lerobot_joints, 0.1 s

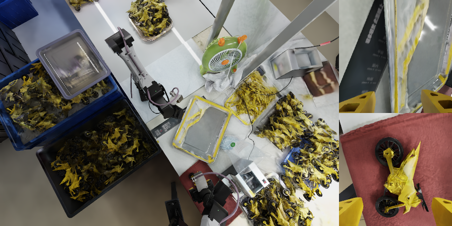R joints 36 80 50 -58 -10 -63, 166 -244 77, -7 17 -98, 99 16 -4, 69. L joints -69 67 33 -21 -19 -115, 155 151 87, 50 -38 -78, 62 -47 63, 44. Camera 71 20 955, 5 18 -98, 97 -26 0
{"right_j1.pos": 35.5, "right_j2.pos": 79.5, "right_j3.pos": 50.1, "right_j4.pos": -58.5, "right_j5.pos": -10.2, "right_j6.pos": -63.2, "right_grip.pos": 73, "left_j1.pos": -68.9, "left_j2.pos": 67.0, "left_j3.pos": 32.8, "left_j4.pos": -21.0, "left_j5.pos": -18.6, "left_j6.pos": -115.3, "left_grip.pos": 47}

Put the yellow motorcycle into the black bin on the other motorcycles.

{"right_j1.pos": 36.4, "right_j2.pos": 78.8, "right_j3.pos": 52.5, "right_j4.pos": -59.6, "right_j5.pos": -8.3, "right_j6.pos": -62.1, "right_grip.pos": 75, "left_j1.pos": -68.9, "left_j2.pos": 67.0, "left_j3.pos": 32.8, "left_j4.pos": -21.0, "left_j5.pos": -18.6, "left_j6.pos": -115.3, "left_grip.pos": 47}
